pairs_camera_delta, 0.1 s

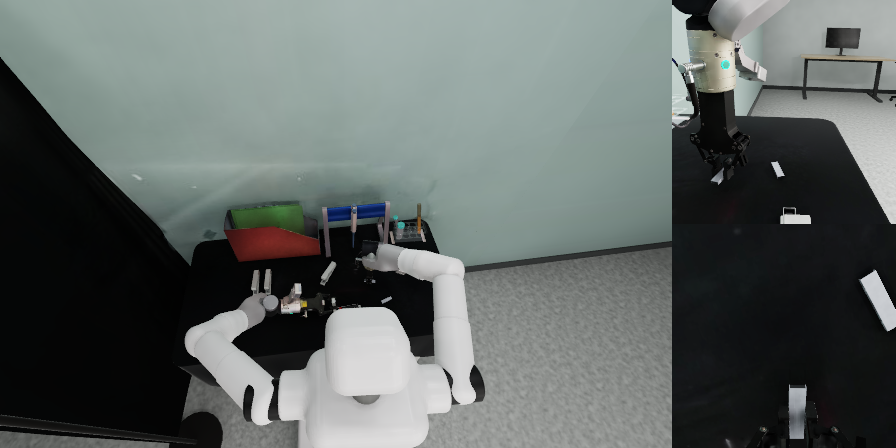R 149 249 1332, 5 61 79, -17 78 -60, 12. L -12 323 1219, 98 -1 21, 14 78 -61, 32. Camera 1247, -2 -62 -79

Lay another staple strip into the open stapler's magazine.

R: position x=-21 y=+16 z=-19 rotation rx=-0.5 ry=-1.5 rz=-3.7 grip=-5 | L: position x=+0 y=+0 z=+0 rotation rx=+0.0 ry=+0.1 rz=-0.1 grip=+1
